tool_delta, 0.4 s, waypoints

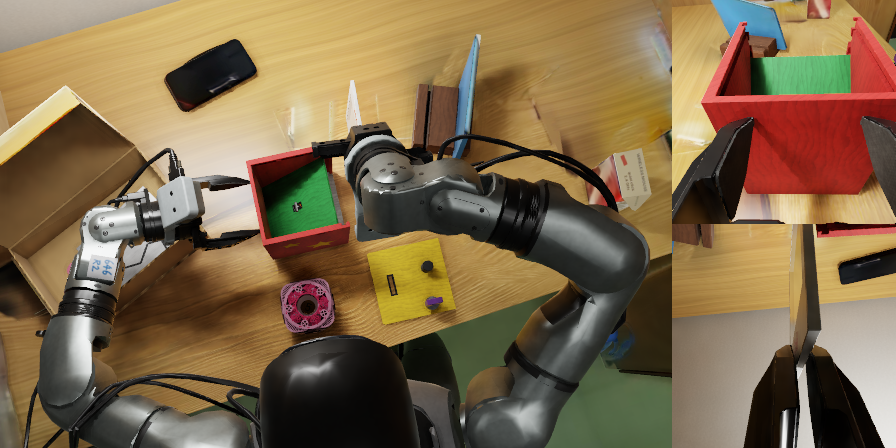R 28 678 232, -12 80 59, -99 -3 -16, 4. L -116 823 182, 94 28 22, 22 0 -97, 59. Camera 942, 0 98 19, 100 0 0

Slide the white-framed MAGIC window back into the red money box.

R510521488500501496496 L500500500500500500501
